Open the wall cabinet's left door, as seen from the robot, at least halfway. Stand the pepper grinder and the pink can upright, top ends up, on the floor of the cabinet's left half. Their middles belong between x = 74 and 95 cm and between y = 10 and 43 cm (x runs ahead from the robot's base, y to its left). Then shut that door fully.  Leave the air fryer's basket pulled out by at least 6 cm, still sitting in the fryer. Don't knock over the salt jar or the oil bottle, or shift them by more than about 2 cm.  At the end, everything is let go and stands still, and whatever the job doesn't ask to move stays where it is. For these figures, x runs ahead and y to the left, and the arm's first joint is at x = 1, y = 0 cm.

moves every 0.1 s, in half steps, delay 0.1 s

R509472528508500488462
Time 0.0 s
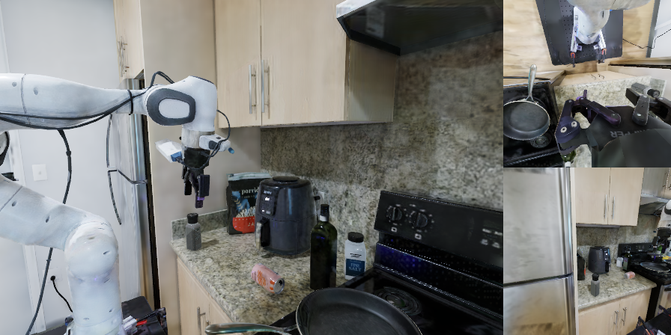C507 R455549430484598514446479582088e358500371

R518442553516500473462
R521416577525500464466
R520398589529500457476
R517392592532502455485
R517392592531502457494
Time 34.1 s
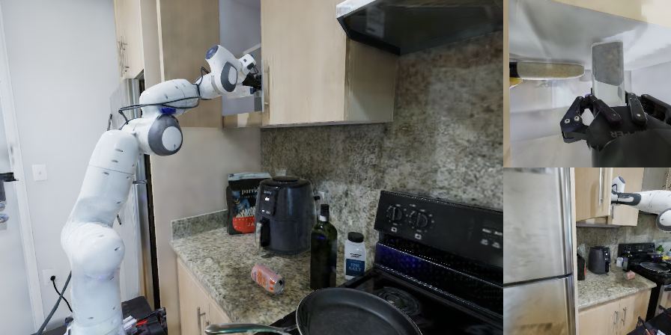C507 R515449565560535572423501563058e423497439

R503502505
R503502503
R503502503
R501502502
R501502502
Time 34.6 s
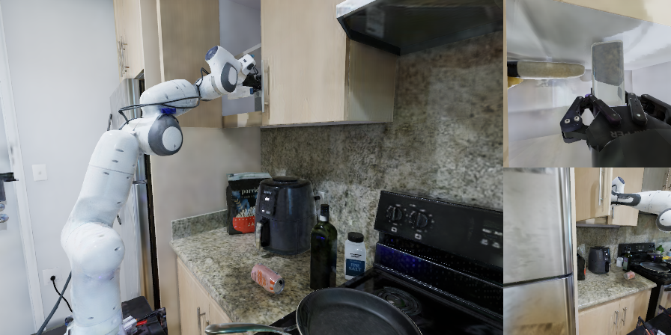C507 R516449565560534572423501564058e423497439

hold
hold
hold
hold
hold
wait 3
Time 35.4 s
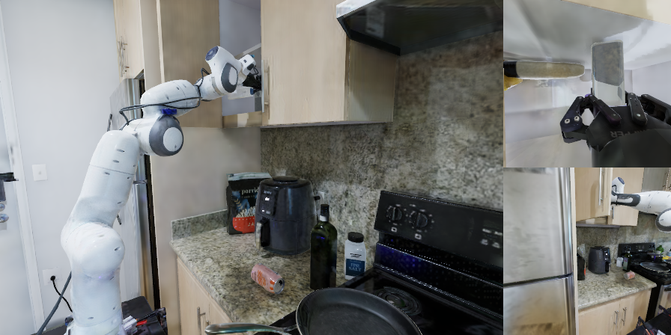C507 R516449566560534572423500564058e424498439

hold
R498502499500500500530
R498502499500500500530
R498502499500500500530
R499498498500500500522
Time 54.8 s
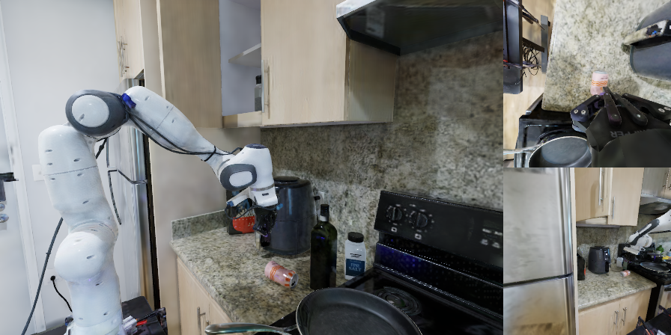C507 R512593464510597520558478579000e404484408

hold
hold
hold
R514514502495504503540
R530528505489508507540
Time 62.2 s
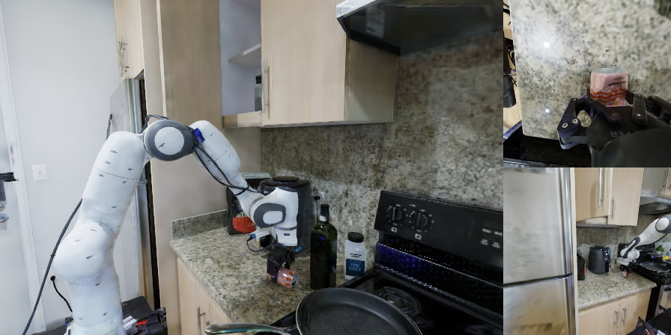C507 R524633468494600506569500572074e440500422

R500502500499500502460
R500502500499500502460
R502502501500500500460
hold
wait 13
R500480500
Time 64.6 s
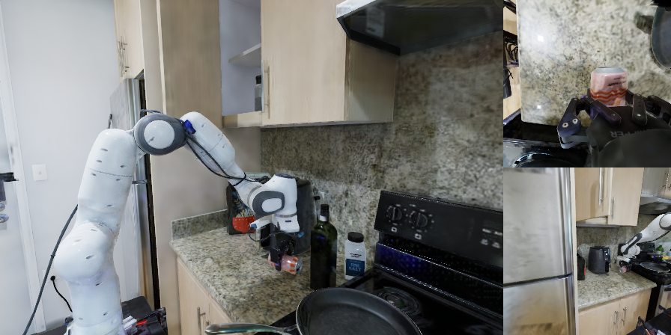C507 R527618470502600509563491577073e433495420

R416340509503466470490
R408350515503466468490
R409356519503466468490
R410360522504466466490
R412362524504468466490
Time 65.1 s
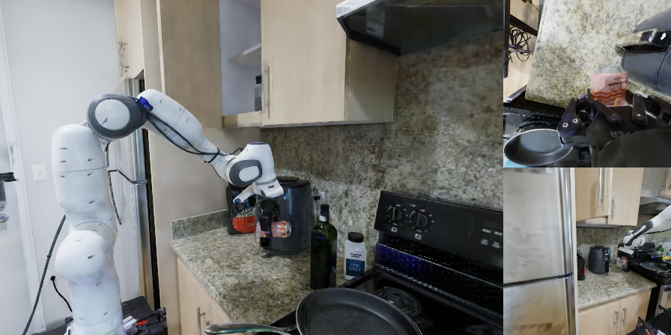C507 R518589476517597516542478588073e409485412

R414364525506468466490
R415364525506468466490
R417366528506468466490
R419366528508468467490
R420368533508466467490
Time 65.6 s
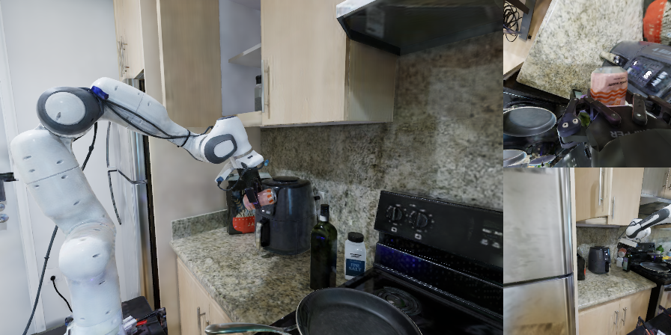C507 R506562484533591524517469594073e388484403

R423370536508466467490
R427372543508466467490
R430374548508464465490
R436374556508464465490
R442372562508462465490
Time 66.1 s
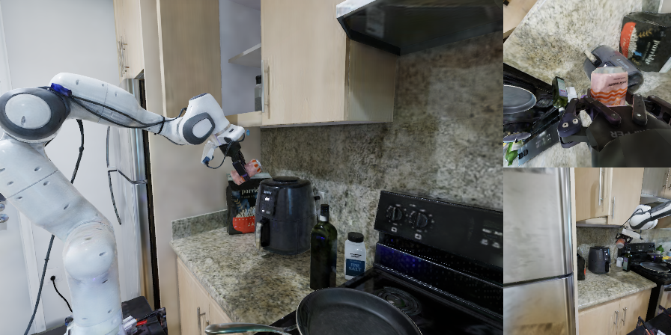C507 R494536494545581537489464593073e374486394

R448372570508462465490
R453372576511462464490
R459374584511460464490
R462378587509460463490
R465380592508460465490
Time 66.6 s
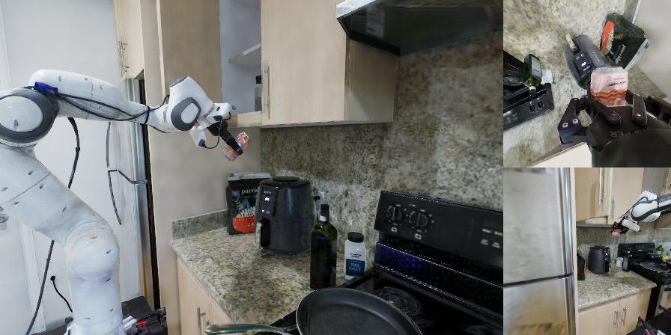C507 R485512507551567553459465584073e372488389

R471382598508460465490
R476384603508460465490
R481384607508458465490
R482384609508458465490
R484382612508458465490
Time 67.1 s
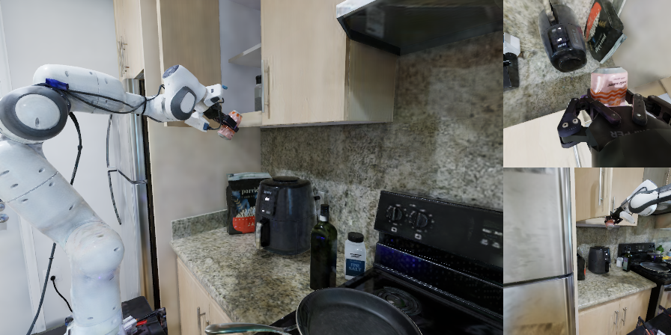C507 R479490524550552569432474569073e378486390

R485382614508460465490
R488380617511460464490
R493378621510462465490
R501378625510464467490
R508378628507466469490
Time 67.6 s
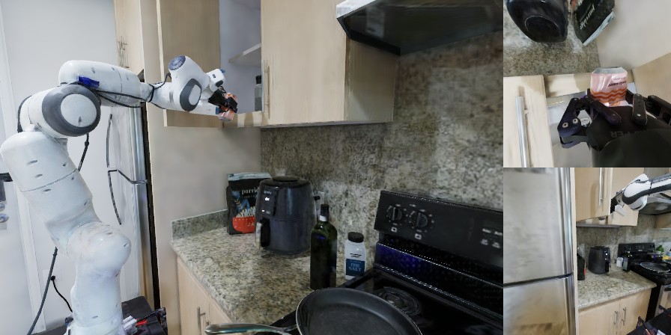C507 R475469543541538583413488548073e390484397

R515378632507468469490
R514414600504478478490
R509446567502488486490
R504472537500494494490
R499482516
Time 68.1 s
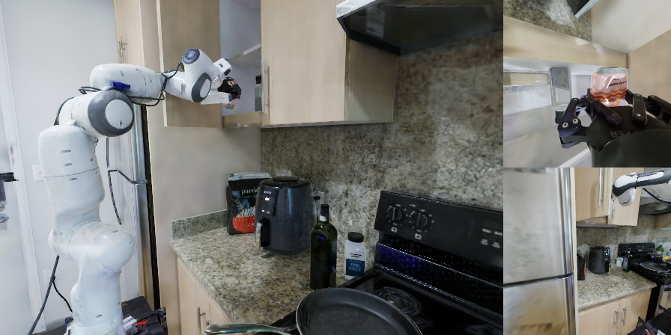C507 R477453560533530589406499535073e400484412

R496486505
R496490501
R496494501
R497500503
hold
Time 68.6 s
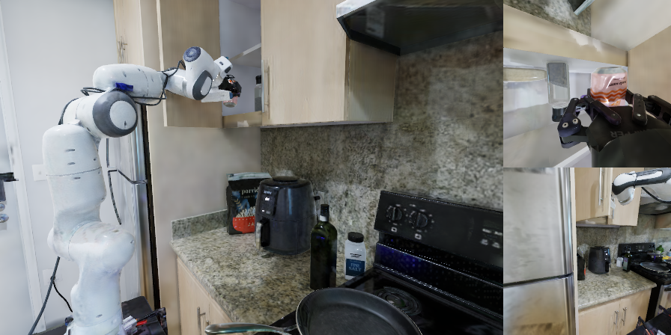C507 R477451561533530590406500534073e401484414

hold
hold
hold
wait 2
R511500526507500498490
R520502554509500497490
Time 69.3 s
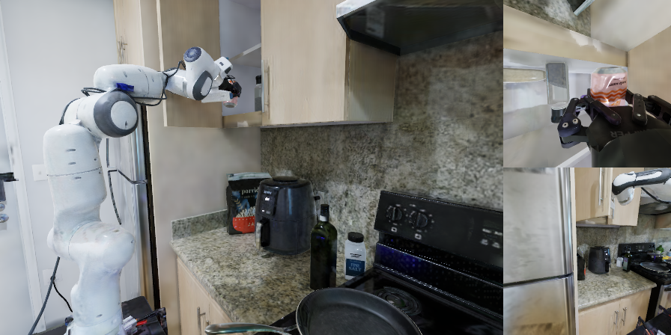C507 R477452562532530590406500534073e402485415

R529502577514500494490
R536502596517502492490
R540502604519502493490
R541498602519502493490
R539494601519502493490
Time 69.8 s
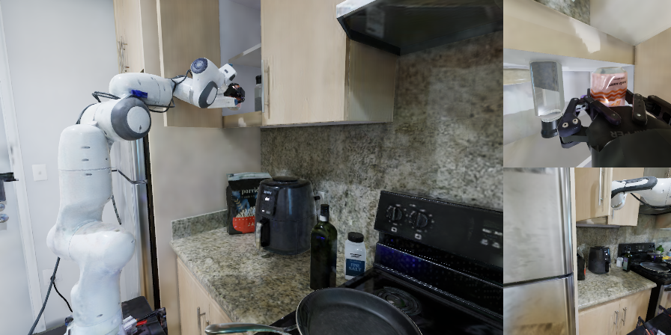C507 R481454575532523592406500533073e406487425

R539490595519502493490
R535488585519502493490
R531486565516502494490
R528488552514502496490
R525490541514502496490
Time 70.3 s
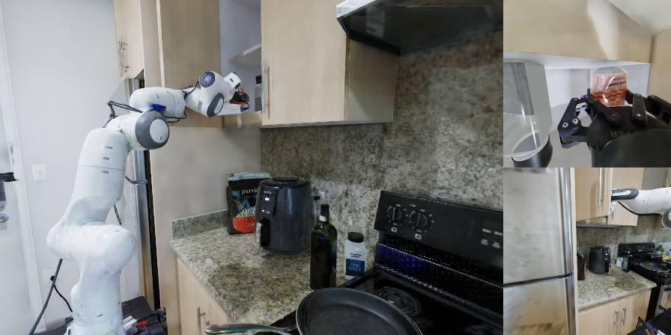C507 R486456590533516593406501533073e412495441

R523492534511502497490
R523494528511502497490
R523494521509502498490
R519498514509502498490
R519502506508502500490
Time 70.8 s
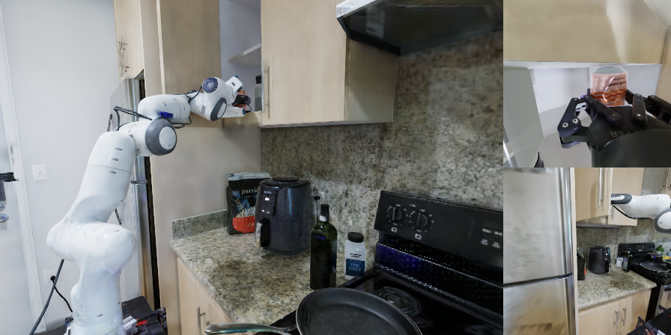C507 R487457596533512594406501533073e415499447

R516506501506502500490
R515508498
R515510498
R518510497
R518512497
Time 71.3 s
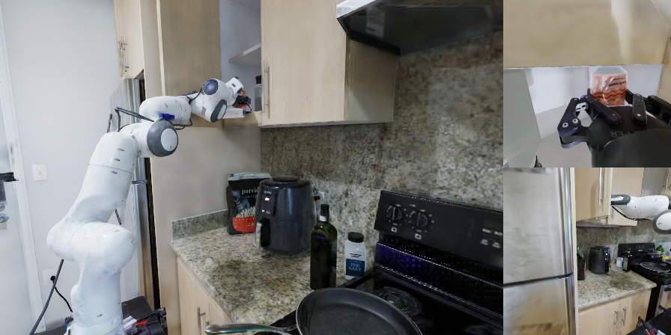C507 R487457597533511594406501533073e415500448

R518512497
R518512497
R518512497
R518514497
R517516499
R517516499
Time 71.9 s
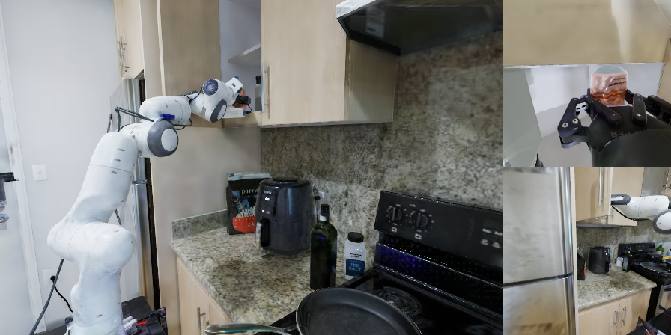C507 R487456597533509594406500533073e416500448

R517516499
R517516499
R517516499
R517516499
R517516499
R511514497
R507512496
R501508496
R501508496
R502512494
R500514494
R500514494
R500516494
R500516494
R500516494
R500516494
R500516494
R500516494
R500516494
R503512490499504502490
R506506485499506502490
R509508484499508502490
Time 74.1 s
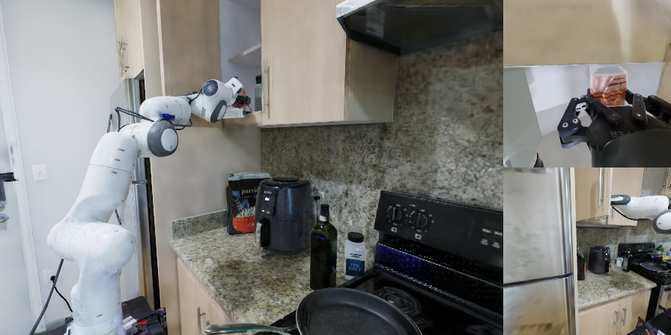C507 R487456597534508594406501534073e415500448

R513510483499510502490
R511514483499508502490
R509514484499508504490
R506512485499506504490
R505508485
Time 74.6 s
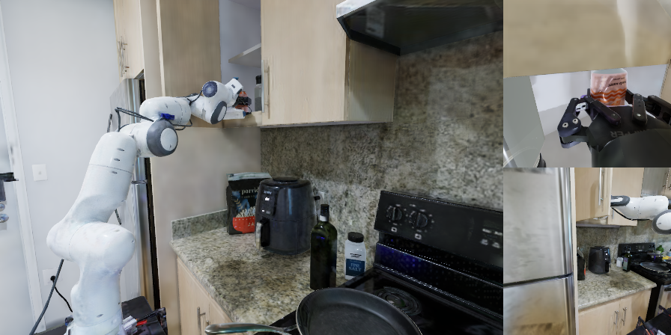C507 R489457597535508593407501536073e415500448

R505504485
R503504484
R503504484
R500502485
R497500489
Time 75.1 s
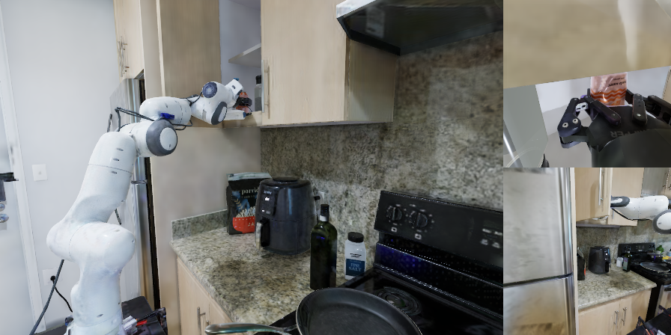C507 R490458596537509592407501537073e415500448

R496500493
R497500497
hold
hold
hold
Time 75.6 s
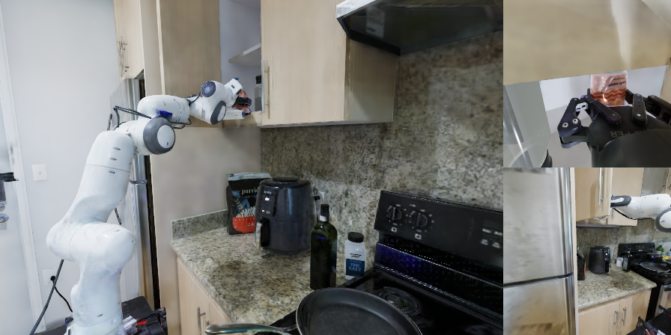C507 R489458595537510592407500538073e414498446

hold
R501500502501500498515
R501500502501500498515
R501500502501500498515
R501498502501500498508
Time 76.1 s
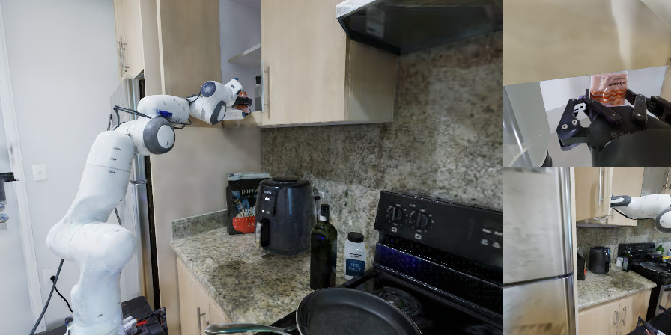C507 R489458595538510592407500538083e414498446

hold
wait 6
R490498476
R479494450
R466496423
R456500402
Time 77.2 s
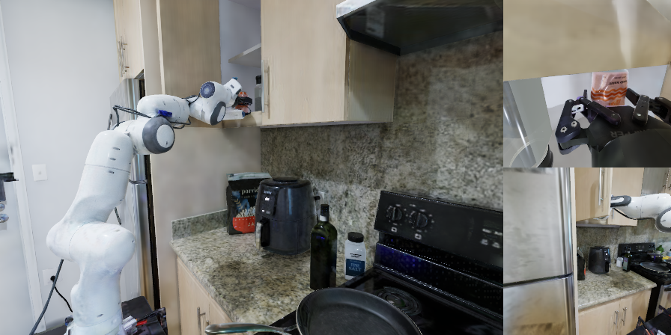C507 R489457593539507592408501539087e413497444

R451504390496496505500
R447512382494498505500
R446518380493498504500
R444522379493498504500
R454524407494498505500
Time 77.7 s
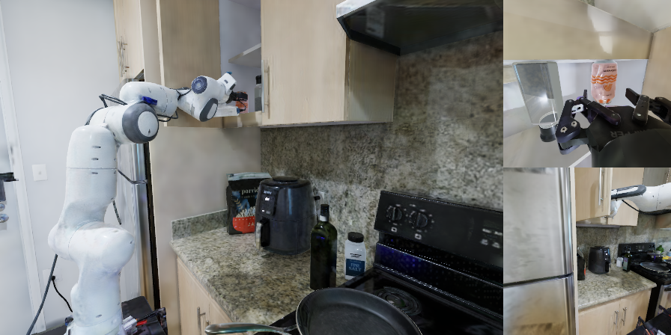C507 R483454578538506592408501538087e407489429

R452528409494500505460
R450530408495502503460
R446532401495504503460
R455528420497504503460
R450532416496506505460
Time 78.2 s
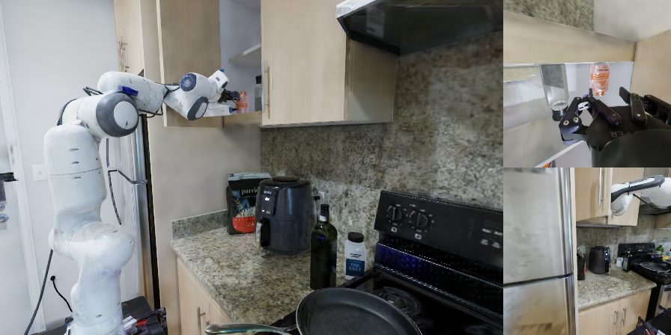C507 R476455564539507592408502539060e399484415

R444536415496508505460
R437540410496512505460
R447536426496510505463
R445540423497510503473
R445542419497512503482
